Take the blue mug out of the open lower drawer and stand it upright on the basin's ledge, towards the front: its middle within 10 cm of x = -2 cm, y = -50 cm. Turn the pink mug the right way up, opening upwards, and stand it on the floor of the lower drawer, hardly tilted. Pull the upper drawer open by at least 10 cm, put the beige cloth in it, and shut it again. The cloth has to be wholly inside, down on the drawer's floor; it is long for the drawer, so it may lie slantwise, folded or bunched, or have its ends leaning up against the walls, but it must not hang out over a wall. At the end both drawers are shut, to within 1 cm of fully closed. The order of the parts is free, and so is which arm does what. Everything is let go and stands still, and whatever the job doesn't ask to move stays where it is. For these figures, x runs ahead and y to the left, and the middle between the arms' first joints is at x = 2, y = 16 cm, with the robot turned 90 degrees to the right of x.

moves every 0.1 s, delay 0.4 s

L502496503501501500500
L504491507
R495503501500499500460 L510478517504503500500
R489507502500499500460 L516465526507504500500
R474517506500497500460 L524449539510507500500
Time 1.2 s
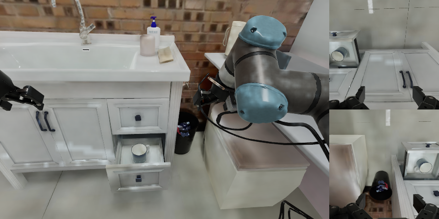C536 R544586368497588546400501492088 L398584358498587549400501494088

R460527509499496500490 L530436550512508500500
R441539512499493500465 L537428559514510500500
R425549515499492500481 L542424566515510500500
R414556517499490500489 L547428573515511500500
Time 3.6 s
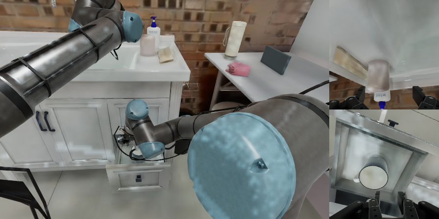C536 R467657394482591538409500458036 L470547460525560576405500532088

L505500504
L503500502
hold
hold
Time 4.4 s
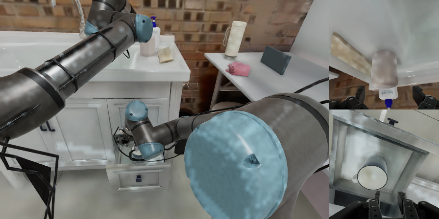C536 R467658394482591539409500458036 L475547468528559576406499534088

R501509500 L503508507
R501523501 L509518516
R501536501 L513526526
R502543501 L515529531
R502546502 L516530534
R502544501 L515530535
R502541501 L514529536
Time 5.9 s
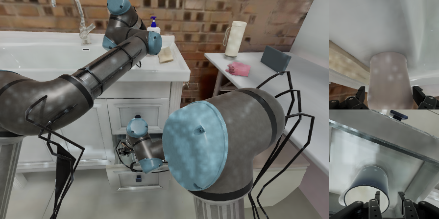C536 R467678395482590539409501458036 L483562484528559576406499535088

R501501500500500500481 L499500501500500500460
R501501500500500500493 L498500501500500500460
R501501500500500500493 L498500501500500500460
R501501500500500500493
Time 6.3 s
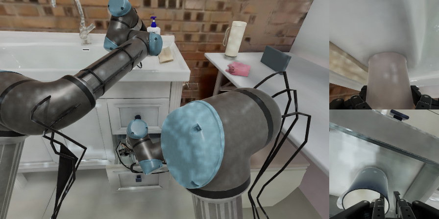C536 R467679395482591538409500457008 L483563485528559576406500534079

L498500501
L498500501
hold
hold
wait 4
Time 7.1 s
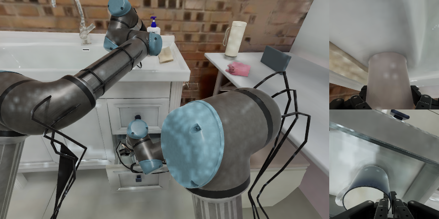C536 R467679395482590539410500457008 L483563485528559576406500534079

R501495499 L500494498
R501489499 L499489496
R501470497 L497473490501500499490
R500452496 L494458484502499498490
R501430487 L486446470501497491490
R502414478 L479440459499496484490
R505402471 L466446443494493472490
R509394467 L456454430489490463490
R513390467 L448461419485488455490
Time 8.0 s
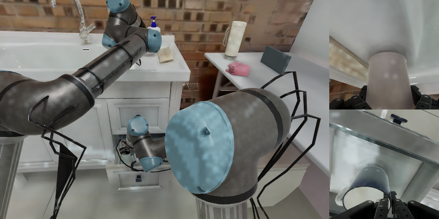C536 R467672394483591538410500457008 L482557483528558577406501534079

R517387468 L444467412483487450490
R518386471 L444473407480486447490
R518384475 L445478403478485445490
R517383480 L448485399475485444490
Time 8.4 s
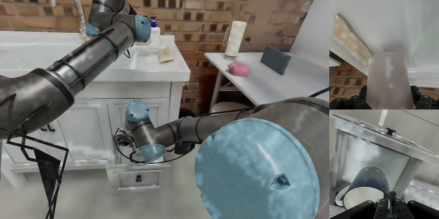C536 R469649387483591538410500457008 L473544469537555575407525527079

R516382485501500501493 L451491397472486443490
R514381491 L455498394470486443490
R512380494502500502493 L458503393468487443490
R511380498503500502493 L463510392466488443490
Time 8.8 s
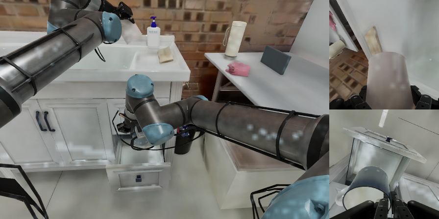C536 R473622381483591538410500457008 L460538447551548572426566508079

R510380500503500502493 L467515393465488442490
R509380503503500501493 L477526397463489442490
R508380505503500501493 L485535402462490442490
R507387518 L500550413461491443490
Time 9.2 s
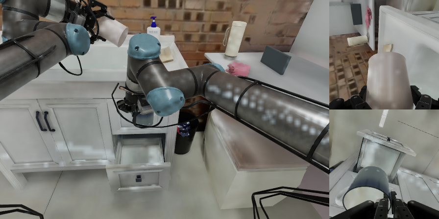C536 R476594379482590539409500457008 L448537422563538567465592480079

R505395530 L512563422460493443490
R502415552502500501493 L526575436461494446490
R499434571 L536582447462496449490
R496459588 L540579458466498456490
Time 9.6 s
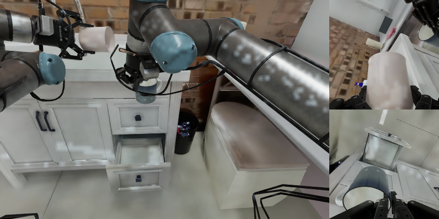C536 R478566380481589541409500458008 L443544399573525564513586451079

R494479600 L540574466470499461490
R493496605 L532558475477499470490
R493507607 L525544481483499478490
R494521591498500500493 L516528488489500486490
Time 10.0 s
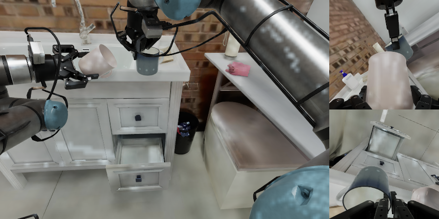C536 R478547394481589542409500458008 L449562385578512561548552429079

R495533575497500499493 L510517492494500492490
R496535551496500498493 L506509496497500496490
R497534532496500498493 L503504498
R498523518497500499493 L502502499
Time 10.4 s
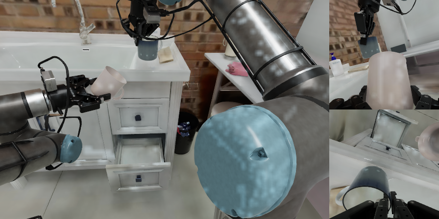C536 R477546419481589542409500458008 L456576379580505560558525422079

R499514509
R499507505
R500503502
hold
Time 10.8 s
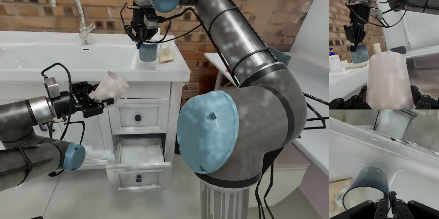C536 R476555431482590539409500458008 L457578378580504560558522422079

hold
hold
hold
hold
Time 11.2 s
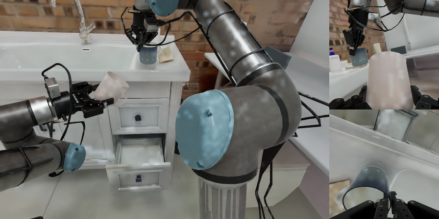C536 R476557432482591538409500458008 L457578378580504560558521422079

R499504500
R499510500
R499515499
R500517499
R500514498500500500527
R500509498500500500527
R500505499500500500527
R500502499500500500527
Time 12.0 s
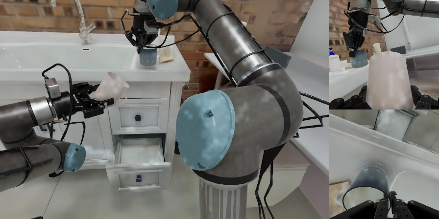C536 R476559433482591538409500458008 L457578378580504560558521422079

R500501499500500500513
hold
R500493498
R500486497
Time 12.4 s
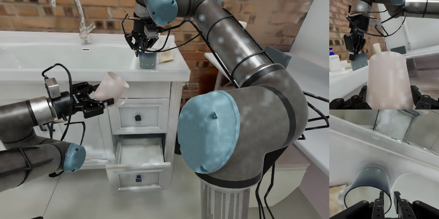C536 R476562433482591538409500458035 L457578378580504560558521422079

R500470493499501501500
R500457489497502501500
R499455475490509506540
R499456461483516511540
R498467442473525518540
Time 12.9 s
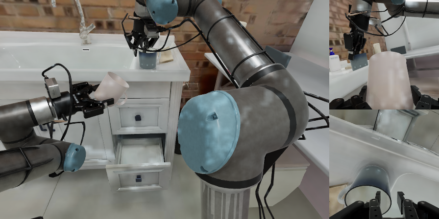C536 R476560432482591538409500458035 L457578378580504560558521422079

R498478427465533524540
R496488414458539528537
R495494406454543530521
R490503399456541529514
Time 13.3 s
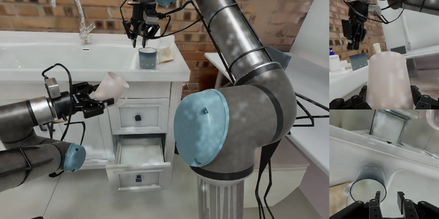C536 R476549426479593531407490466051 L457578378580504560558521422079

R486512397458539527513
R481522405468529520500
R478531415477521514500
R480530434486513509500
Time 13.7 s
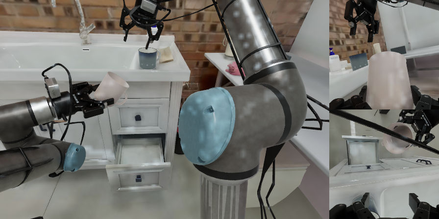C536 R475547405463592509408462505088 L457578378580504560558521422079

R483528450492507505500
R488519467496503503500
R493512480
R496506489
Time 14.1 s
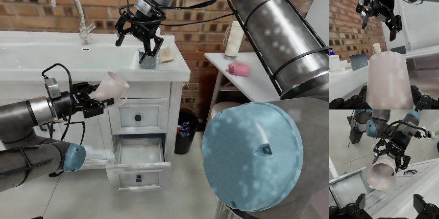C536 R470552384448586496420453536088 L457578378580504560558521422079

R498503494
R499501496
R499501497
R499500498
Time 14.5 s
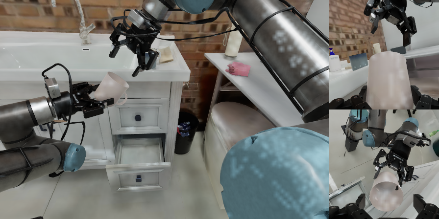C536 R467556376446584495422452540088 L457578378580504560558521422079

hold
hold
hold
hold
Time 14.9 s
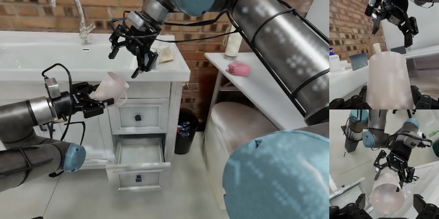C536 R467557376446584495422452540088 L457578378580504560558521422079

R496505497
R493509496
R486521494
R480530492
R479534495
R481535499
R485531505
R490528509
R493524512
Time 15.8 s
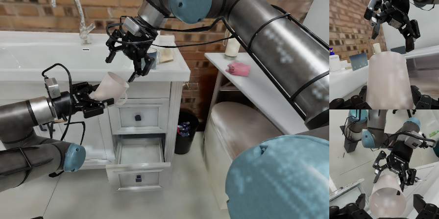C536 R463562374446584495422452540088 L457578378580504560558521422079

R495522513
R497516511
R498511508
R499507505500500499460
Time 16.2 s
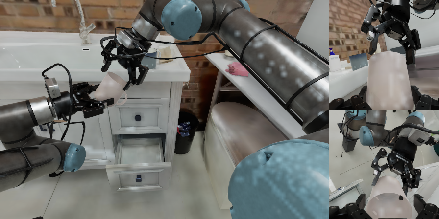C536 R460569375446584495422452540088 L457578378580504560558521422079

R500504503500500499460
R500503502500500499460
R500502501
R500501501500500500460
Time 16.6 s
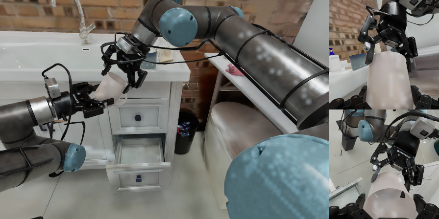C536 R459572378446584495422452540088 L457578378580504560558521422079

R500501501500500500460
R500501501500500500460
L500500499500500500514
L500499499500500500509
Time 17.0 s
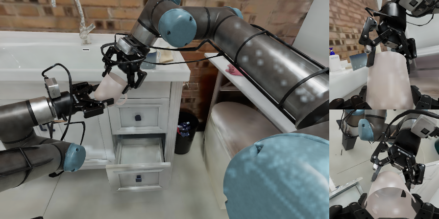C536 R459572378446584495422452540083 L457578378579504561559521422079

L500500499500500500509
L500500499500500500509
L495500495500500500509
L490500492
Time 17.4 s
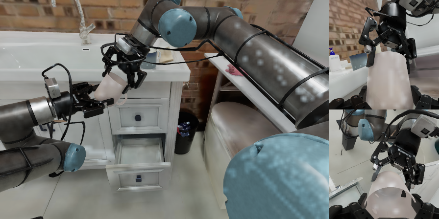C536 R459572378446584495422452540083 L457578378579504561559521422079

R506501501 L476499481
R511500503 L462499472
R525501507501498499490 L450504469495494502500
R537501510502496498490 L442510468491489503500
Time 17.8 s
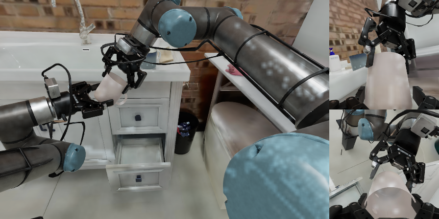C536 R459572378446584495422452540083 L457578377580504560558521422088

R544511512508487494490 L440522479481478507500
R547520512513479489490 L440533489473468511500
R543535511519468484490 L447547500465459514500
R537546509524459479490 L454559506460453516500
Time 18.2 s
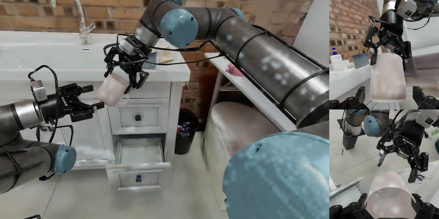C536 R462573379447584495421453539083 L448578371578505562560520423088

R531557509528453476490 L471572502459452515467
R526565509530449474490 L485580496461452514467
R521577510530449474490 L507586484467456510467
R518587511530450475490 L526590475472459508490
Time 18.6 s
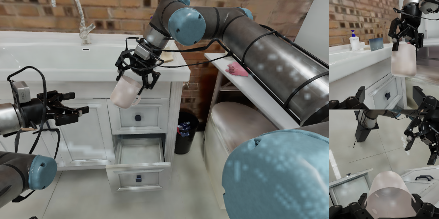C536 R473579382456590496411457518083 L435585370558528577578509438088

R511595512525458479490 L541591467478463505479
R506601513520466483490 L552590463484467503493
R499604514513478488490 L561589464488471502500
R494607514508486493490 L567591466491474501500
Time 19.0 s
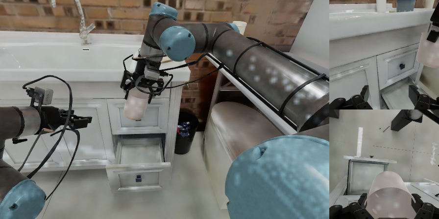C536 R479596384477597505407479471083 L433605369526558577595501468062

R491608514504493496490 L573594472494478500500
R490609513502496498490 L576596478496482500500
R492609511 L576594488499487500500
R494609510 L575592497501492500500
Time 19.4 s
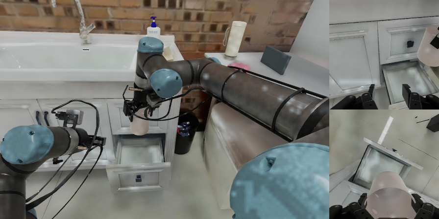C536 R480621388487598515416497445083 L445626361505570571600500493055

R497599508 L568583503502495500500
R498589506 L561575507503498500500
R499569504 L547559507
R500552503 L536545506
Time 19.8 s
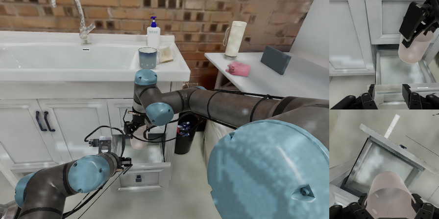C536 R478647391488598516418500443083 L464648357495573568600500507055

R501533502 L522529504
R501520501 L514517503
R501510501 L507509501
R501505501 L504504501
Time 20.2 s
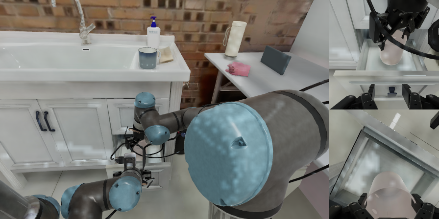C536 R477667393488598516418500442083 L478665358494571570600500509055

R501502501 L502501501
L501500501
hold
hold
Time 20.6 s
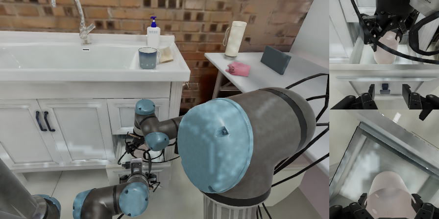C536 R477672393488598516418500442083 L481669358494571570600500509055

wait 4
R500505500
R500510499
R500515499
R500518499
R499514500500500500514
R499510500500500500506
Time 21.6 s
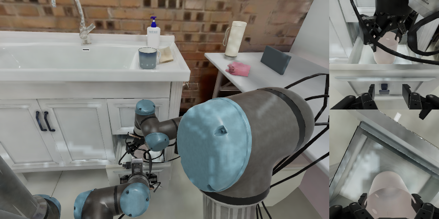C536 R477673393488598517418500442083 L481669359494571570600500509055

R499506500500500500506
R499503499500500500506
R500496499
R500488498
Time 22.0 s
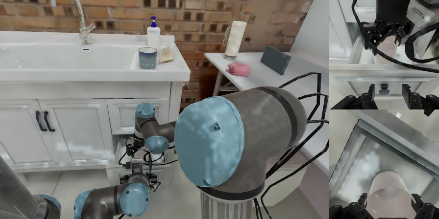C536 R477676393488598517418500442083 L481669359494571570600500509055

R500469497
R500450496
R502426495501502501500
R506409493502503501500
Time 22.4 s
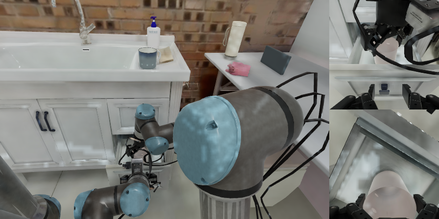C536 R477677393488598517418500442088 L481669359494571570600500509055

R515397491504508502500 L499500505
R523390490506512502500 L499500511
R534389490508517503500 L498500518
R541389489509521504500 L498500524
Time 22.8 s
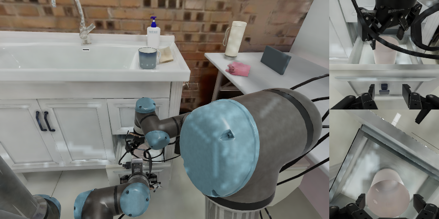C536 R478664392488598517418500443088 L481669359494571570600500509055

R545389490510523505500 L497500530
R546388492510524505500 L497500535
R543387495510522505460 L496500547
R540386498510520504460 L494499558
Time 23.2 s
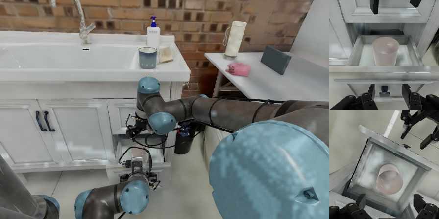C536 R483639390489597523412501452088 L481669361494571570600500509055

R535384503510517504460 L493499569
R531383507510515503490 L492499577
R526382511509512503460 L491499582
R522382515509511502473 L491500584
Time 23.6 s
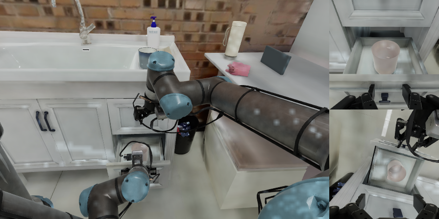C536 R494612389490594533405501469088 L480670371494571570600500509055

R518383523509509502481 L491500580
R516384529509509502481 L492500575
R511395546509508502500 L493500561
R507404559509508501500 L494500550
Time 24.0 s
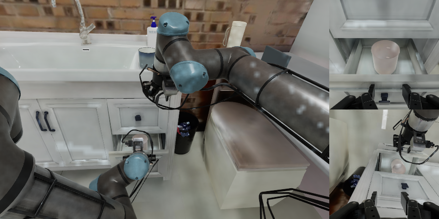C536 R501584391492591541402500481048 L479669389494571570600500509055

R501427578509507501500 L495500538
R495447592509506501500 L496500530
R490471603508505501500 L497499520
R487488610507504501500 L498499513
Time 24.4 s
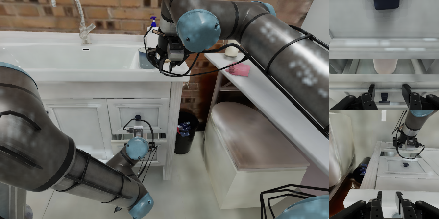C536 R504558400494587549401500488029 L477670406494571570600500509055

R486505612505503501500 L499499507
R486517612503503500500 L500500504
R488526601500502500500 L500500502
R490532590498501500500
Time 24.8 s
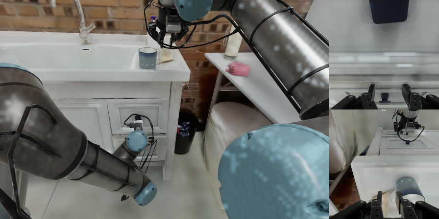C536 R503546423496584555400500493029 L476670412494571570600500509055

R492529569
R494525551497500500500
R496517532
R498510518
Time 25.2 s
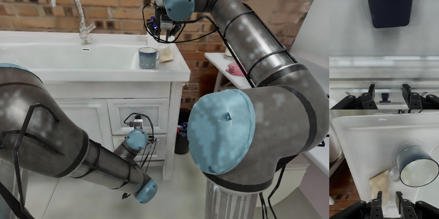C536 R500550449498582557400500495029 L476670413494571570600500509055

R499505509
R500502504
hold
hold
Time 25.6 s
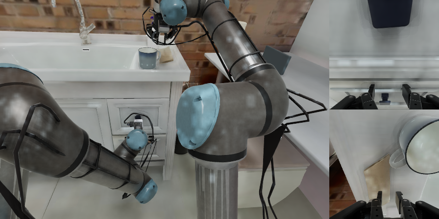C536 R499556461498584555400500495029 L476670413494571570600500509055

hold
hold
hold
R499503503 L500500502
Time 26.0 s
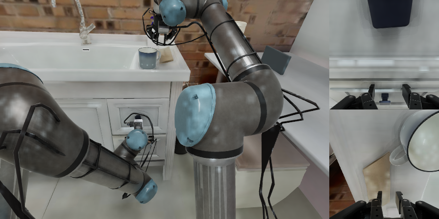C536 R499557462498584554400500495029 L476670413494571570600500509055

R499507506 L500500503
R497517516500498500500 L500500503
R496526524500497500500 L500500503
R496531527500496500500 L500497497
R496534527500496500500 L501495490
R497532522 L501484475500500500495
R498530517 L502473462501500500495
R499527512 L502451460501500500495
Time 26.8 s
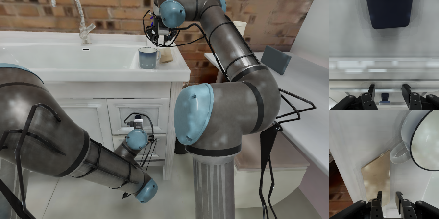C536 R498561466497584554400500493029 L476670414494571570600500509055

R499524508 L501432462502500500490
R499517505500500500472 L499413473503500501500
R499511503500500500472 L497400482504500501500
R500506502500500500472 L496401489504500501500
